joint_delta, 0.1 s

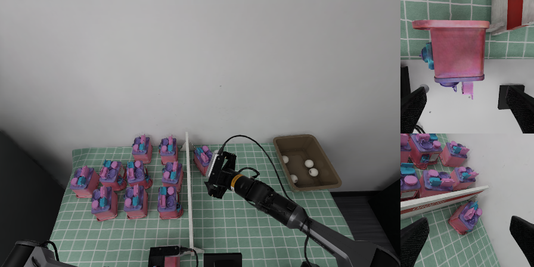R joints 46 76 -62 -25 24 -17, 314 -31 292, 71 47 -53, 70 -36 61, 99. L joints -98 61 -38 13 66 -103, 20 129 139, 18 -9 -98, 0 -100 9, 99. Camera -66 22 919, 66 -2 -75, -3 -100 -1

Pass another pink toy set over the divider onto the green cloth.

R500500500500500500501 L503503511501486500501
